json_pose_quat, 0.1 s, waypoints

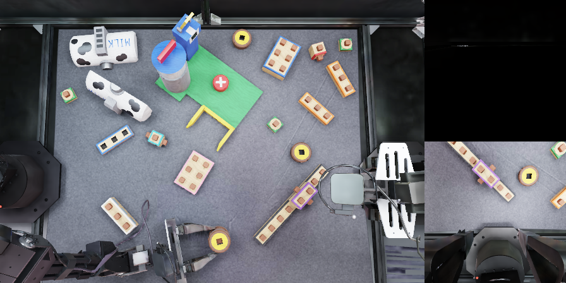R -12 -305 213, 0 4 -100, 100 0 0, 53. L -142 -14 39, 20 -97 -13, 98 20 0, 53. Camera 2 -9 844, 12 0 -99, 0 -100 0
{"right": {"position": [-0.012, -0.305, 0.213], "rotation": [0.016, -0.706, -0.708, -0.013], "gripper": 0.053}, "left": {"position": [-0.142, -0.014, 0.039], "rotation": [0.510, 0.478, 0.581, -0.416], "gripper": 0.053}}

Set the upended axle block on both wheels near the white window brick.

{"right": {"position": [-0.010, -0.304, 0.204], "rotation": [-0.003, -0.707, -0.707, 0.000], "gripper": 0.054}, "left": {"position": [-0.140, -0.020, 0.049], "rotation": [0.515, 0.471, 0.579, -0.422], "gripper": 0.054}}
